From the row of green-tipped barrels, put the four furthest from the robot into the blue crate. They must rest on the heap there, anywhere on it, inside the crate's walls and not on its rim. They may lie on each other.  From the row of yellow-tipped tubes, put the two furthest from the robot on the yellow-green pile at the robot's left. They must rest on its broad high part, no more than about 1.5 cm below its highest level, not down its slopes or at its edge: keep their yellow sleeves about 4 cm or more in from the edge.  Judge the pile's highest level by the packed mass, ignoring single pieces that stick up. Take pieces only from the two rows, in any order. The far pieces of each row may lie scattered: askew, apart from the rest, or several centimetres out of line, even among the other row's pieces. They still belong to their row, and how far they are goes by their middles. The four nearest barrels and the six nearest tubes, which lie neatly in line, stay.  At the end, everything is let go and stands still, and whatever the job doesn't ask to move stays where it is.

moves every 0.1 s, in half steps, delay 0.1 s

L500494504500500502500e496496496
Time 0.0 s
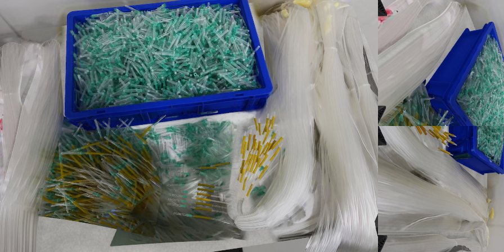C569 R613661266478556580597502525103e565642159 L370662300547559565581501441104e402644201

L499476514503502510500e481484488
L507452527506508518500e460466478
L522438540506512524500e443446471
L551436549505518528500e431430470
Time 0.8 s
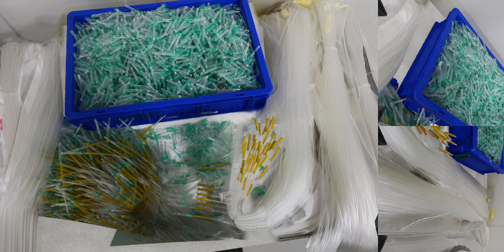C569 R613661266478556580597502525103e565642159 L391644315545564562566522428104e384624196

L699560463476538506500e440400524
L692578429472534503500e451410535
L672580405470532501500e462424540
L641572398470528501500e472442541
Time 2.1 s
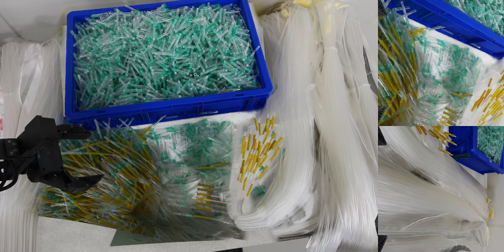C569 R613661266478556580597502525103e567642159 L447663294560577523536500407104e369599206

R515490505497498494500e526488494
R521486508497496490500e539482488
R523480512497494488500e551474485
R526476516497494486500e561466486
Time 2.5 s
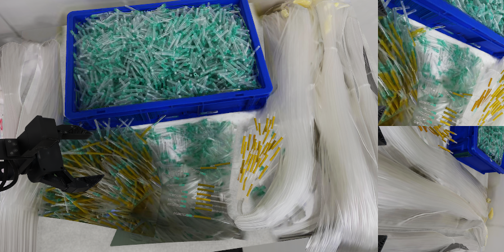C569 R616658268478557579596498528103e573638158 L447663294560577523536500407104e369599206

R528472521494492482500e571458487
R525470528494490482500e582450492
R520466536494488482500e588442498
R514468541492486481500e593432503
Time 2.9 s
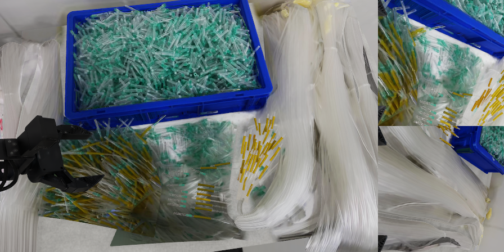C569 R621651274480562576593487534103e588629157 L447663294560577523536500407104e369599206

R505466550492484481500e596424515
R493468557492482481500e597418525
R482472564490480481500e594414539
R466478568490478483500e591410554
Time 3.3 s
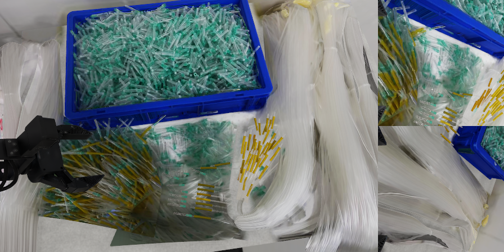C569 R620645284480567572587479544103e605616160 L447663294560577523536500407104e369599206

R449486573491476485500e585408566
R433496573489476485500e576408581
R416504572489474487500e567410596
R402514568487472489500e554416607
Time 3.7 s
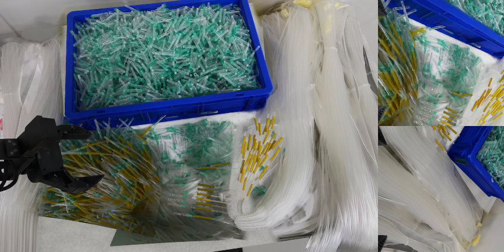C569 R607642301476574563575473560103e622596177 L447663294560577523536500407104e369599206

R389526561487472489500e541424619
R374534552487472491500e528432626
R363544537485472493500e515444631
R356554524483472494500e501456637
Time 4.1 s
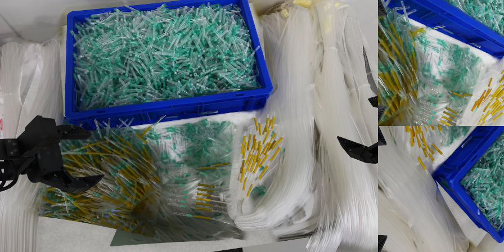C569 R582647313469580552561475575103e628583201 L447663294560577523536500407104e369599206

R348560510484472496500e487466638
R349560496484474496500e476472633
R350558484485474495500e464484628
R352562468486474497500e455494621
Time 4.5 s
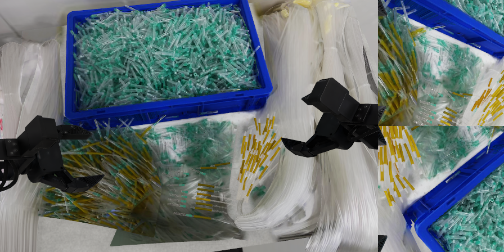C569 R552658313463585537546482587103e625577227 L447663294560577523536500407104e369599206

R357560457484476500500e450504611
R365556449484478500500e443510602
R374550442486478499500e440514592
R386544439488480499500e441516580
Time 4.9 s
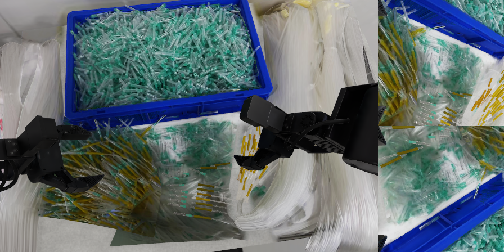C569 R525669303459588522532491594103e615578247 L447663294560577523536500407104e369599206

R400538439490482499500e444518568
R414530442490484499500e447518555
R429524447492488499500e454518545
R444518457494490501500e463516534
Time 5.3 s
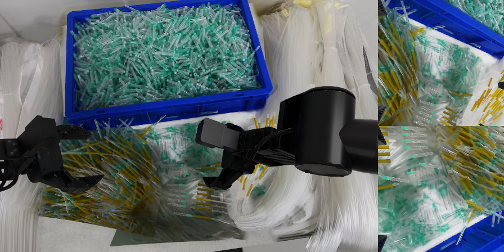C569 R507675292458590512522497598103e605581259 L447663294560577523536500407104e369599206

R459514466494492501500e472512523
R476508480e483506514
R489504493e491502507
hold
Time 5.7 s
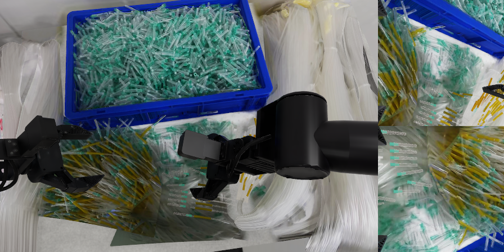C569 R502677288457590508519500598103e601582262 L447663294560577523536500407104e369599206

hold
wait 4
R492508501500498500460
R484516504500498500460
R482520502500500500460
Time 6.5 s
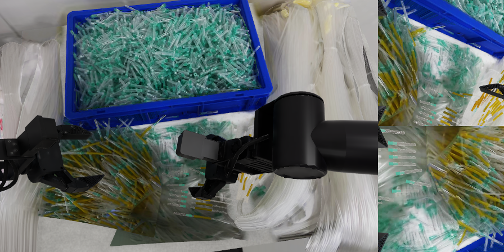C569 R500678288457590508518499598083e599583264 L447663294560577523536500407104e369599206

R482522502500500500460
R482522502498500500460
R484520504500500500460
R484520504500500500472
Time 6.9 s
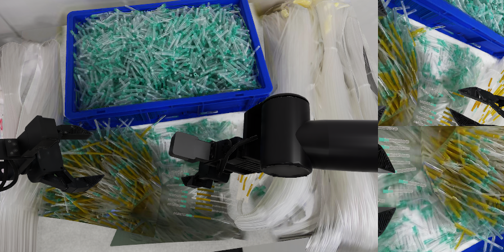C569 R497682289457590508518499598038e596585266 L447663294560577523536500407104e369599206

R482522502500498500485
R484520504500498500494
R486522501
R486524501
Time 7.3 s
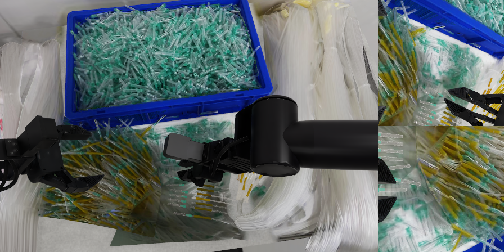C569 R494686290457590509517499598016e592588268 L447663294560577523536500407104e369599206

R486524499
R490524501
R494526501
R496528498
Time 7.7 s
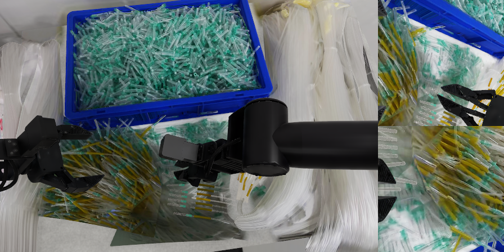C569 R491691291457590509517499598016e590591269 L447663294560577523536500407104e369599206

R498526496
R500522496
R500516498
R500512498
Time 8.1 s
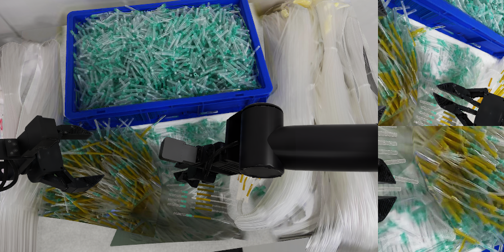C569 R491695291457590509518499598016e589594269 L447663294560577523536500407104e369599206

R500510498
R500508496498500500484
R500504496498500500484
R500502500500500500490
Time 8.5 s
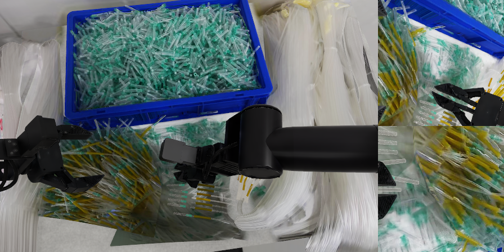C569 R491696290457590508517500598005e589594269 L447663294560577523536500407104e369599206

hold
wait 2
R502490500
R502478500
R502468500
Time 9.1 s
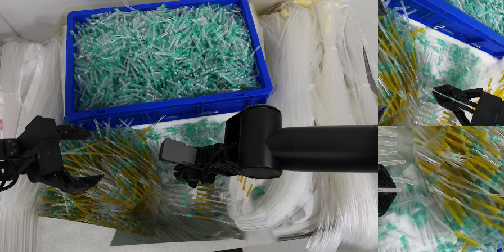C569 R491695290457590508517500598005e589594269 L447663294560577523536500407104e369599206

R500464504
R500466504
R502478504
R502490502
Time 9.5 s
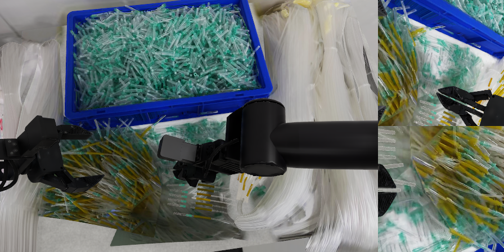C569 R491689290457590508517499598005e589591269 L447663294560577523536500407104e369599206

hold
hold
hold
R505490510 L510506501500500500460
R506484520 L520510500500500500460
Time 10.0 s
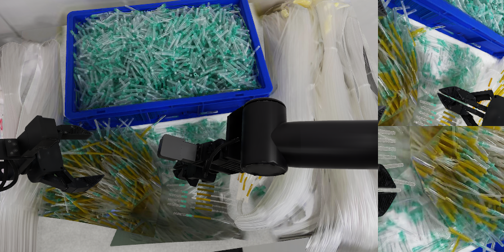C569 R491689290457590508517500599005e590590269 L448664294560577523537500407100e369598207

R506482526 L524510500500502500460
R507482527 L528508501500504502460
R507480527 L528510501500506504460
R507482527 L528508501500506504460
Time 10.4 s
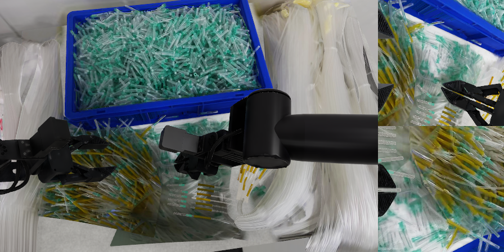C569 R492685295457590508517500599005e590588269 L452667294559578522535500406046e368598212

R506482526 L528508499500506502466
R508482525 L528508501500508502480
R507480527 L526510502500506504490
R507480527 L524510504500506504500
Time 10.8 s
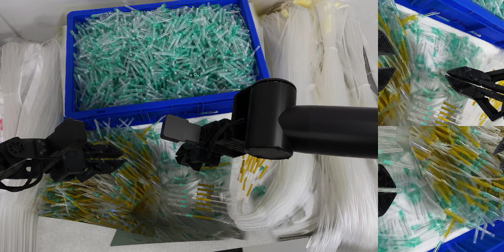C569 R493682298457590508517500599005e590585269 L457669294558579519532499405015e367596219

R507480527 L526510502500506504500
R506482526 L524510504500506504500
R506482526 L524510502500506504500
R506482526 L524510504500506502500
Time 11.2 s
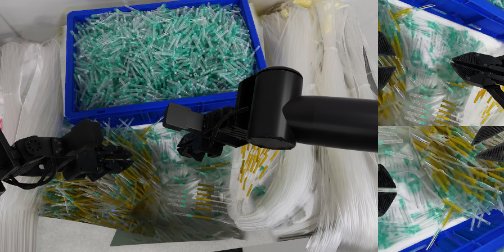C569 R494679303457590508517500598005e590583269 L462671294557580517529500404013e367593228

R504482526 L524510502500506502500
R504482524 L524510502500506504500
R504480524 L526510502500506504500
R504480524 L524510502500506504500
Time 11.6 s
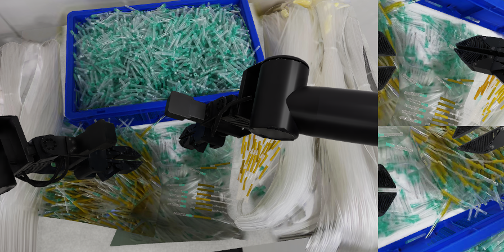C569 R495675308457590508518500598005e590580270 L468673294556582514525500403013e369588239

R504480524 L524510502500506504500
R504482524 L526512500500508504500
R504482524 L524512498498508504500
R502482524 L524514498498506504500
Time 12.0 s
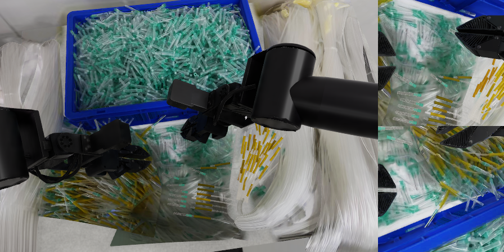C569 R497672313457590508518500598005e589578270 L473676294555583511521500402013e373583250

R502480526 L526512500500506504500
R502482526 L526510500500506504500
R502482526 L526510500500506504500
R502482524 L526510502500506504500
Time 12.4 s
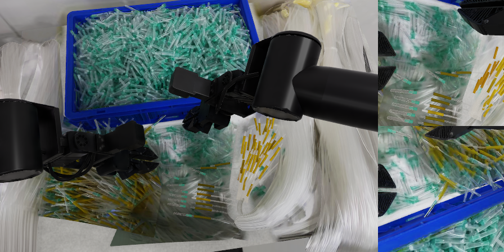C569 R498669317457590508518500598005e588577270 L477677294553584510518500402013e377580258

R502482524 L526510500498506504500
R502484526 L526510500500506504500
R503486528 L526510502500506502500
R503486528 L526508500500506502500
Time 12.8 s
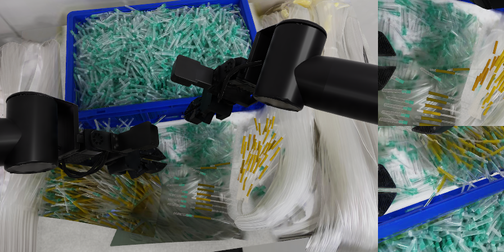C569 R499665322457590508518500598005e587575271 L483680294551585507514500401013e383578267

R502488526 L526508500500506504500
R505490528 L530508499500506504500
R504492526 L528508501500506504500
R505494528 L526510500500506504500
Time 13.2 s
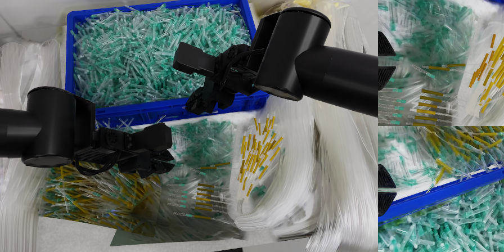C569 R500663328457590508518500598005e586574271 L488681294549587505510500400013e389577273

R505494528 L528508501500506502500
R505496528 L526508500500506502500
R505496528 L528508499500506504500
R505498528 L528510499500506504500
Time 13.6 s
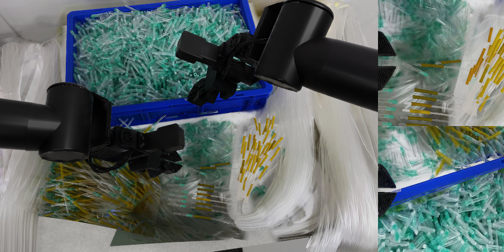C569 R501662333457590508518500598005e583574272 L493683293548588503506500400013e395577279

R505500528 L528508501500506502500
R504502526 L526508502500504502500
R504504526 L528508501500506504500
R504504526 L528508499500506504500
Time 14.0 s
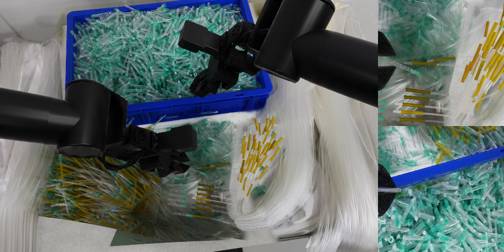C569 R503662339457590508518499598005e581574273 L499685294546589501503500400013e402577284

R504504524 L528508499500506502500
R502506522 L524508500500504502500
R502506520 L522506500500504502500
R502506516 L520504500
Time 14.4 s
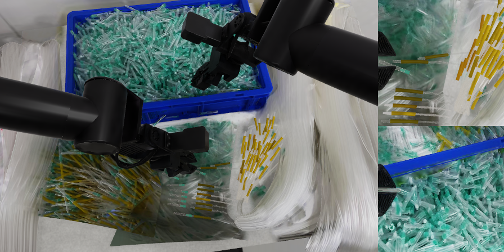C569 R503662344457590508518499598005e578575274 L503686293544590500499500400013e408578287

R501506514 L518504500
R501506514 L516504500
R501506512 L514504503
R501506510 L514504503
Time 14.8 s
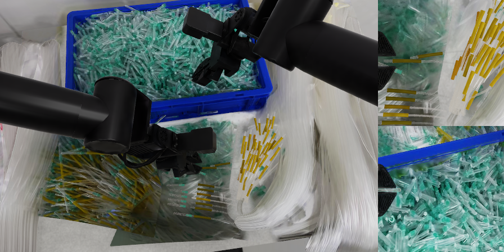C569 R504663347457590509518499598005e576576275 L506687293544590499499500400013e411578289

R501506508 L512504501
R501506508 L512502501
R501506506 L510502501
R500506504e496516502 L510500501
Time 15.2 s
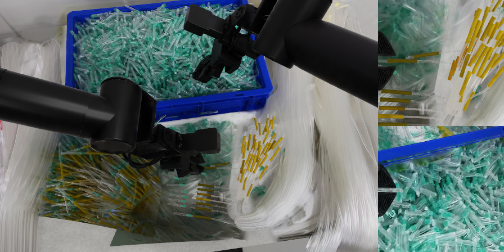C569 R505663349457590509518499598005e575578276 L508688293544590499499500400013e413579290

R498506504e496518502 L508500501
R496504504 L510500501
R501506506 L510502501
R499504506 L510502501
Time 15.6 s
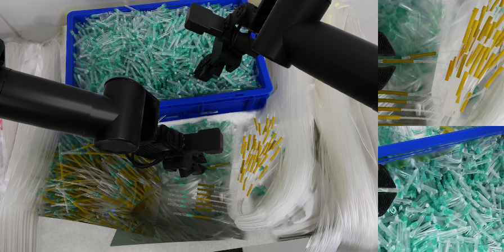C569 R505664351457590509518499598005e574580276 L510688293544590499499500400013e415580290

R499504506 L510502503
R499506506 L510502503
R498506504 L510502501
R498506504 L510502501
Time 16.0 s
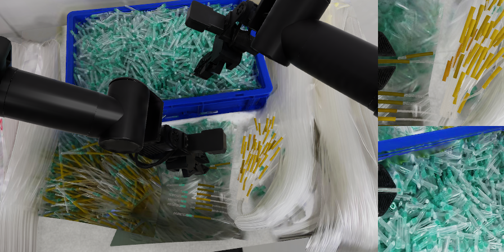C569 R505665352457590509518499598005e573580276 L511689293544590499499500400013e416580291

R501506506 L510500501
R500506502 L506500501
R498504498
R496502496
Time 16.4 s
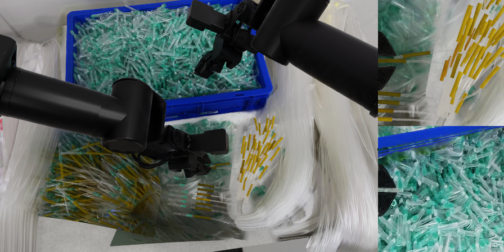C569 R506665353457590509518499598005e572581276 L512689293544590499499500400013e417581291

R498502496
R498502496
R498502498
hold
hold
R498502496
R498502496
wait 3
R498510498 L506510499
R498516498 L512518499500498502500
R500516500 L510518497
R502514502 L506514495
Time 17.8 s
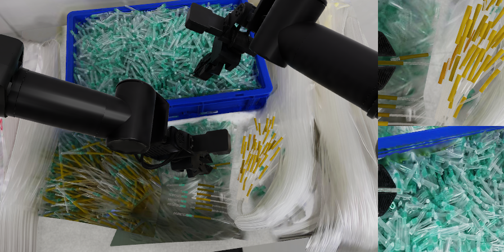C569 R505667353457590508517500598005e572582277 L514691294544590500500500400013e419582292

R500516502 L500512498
R500518502 L500514498
R500516502 L498514498
R500512502 L498514498
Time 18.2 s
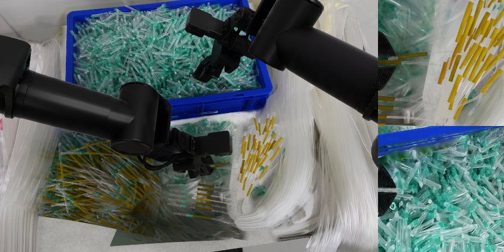C569 R505670353457590508517500598005e571584277 L515694294544590500500500400013e420584292

R500508502 L498512498
R500504502500500500514 L498508498500500500487
R500502502500500500514 L498504496500500500487
R500500500500500500512 L498502498498500500492
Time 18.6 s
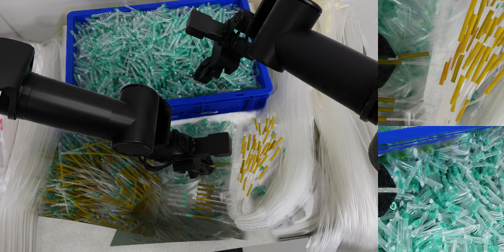C569 R505671353457590508517500598013e571584277 L515695294544590501500501400003e420585292

R500500500500500500505 L498502496
L498502496
L498502498
L498502498
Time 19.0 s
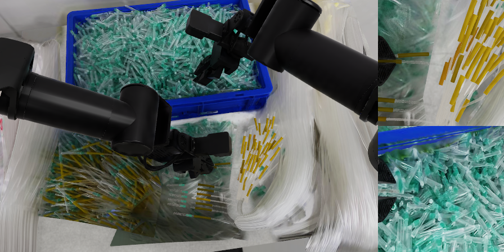C569 R505671353457590508517500598017e571584277 L515695294544590500500500400003e420585292

L496502496
R500488500 L496490498
R500476500 L498478498
R502468502 L500468498
R502464504e510492497 L500466500
R502466504e510494497 L498466502
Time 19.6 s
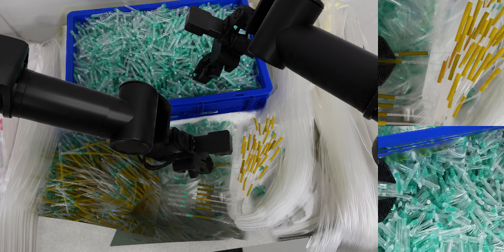C569 R506667353458590508517500599017e571583277 L514691293544590500500500400003e419582292

R498478502 L498478502
R502492500 L500490502
R504496502
R502496502
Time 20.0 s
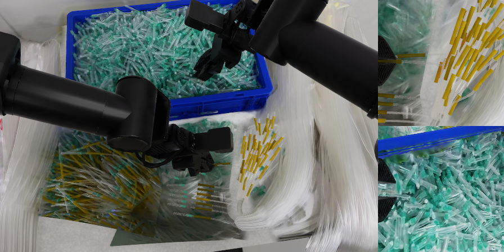C569 R505665353457590507517500599017e573582276 L515688294544590500500500400003e418580292

R502496504
R502496504
R502496502
R502496502
R502496502
R502496504
R502496504
R502496504
R502496502
R499494492500502500495 L490496497
R498492480500502500495 L477494494
R498490476 L472492497
R498490476502498500500 L472492497
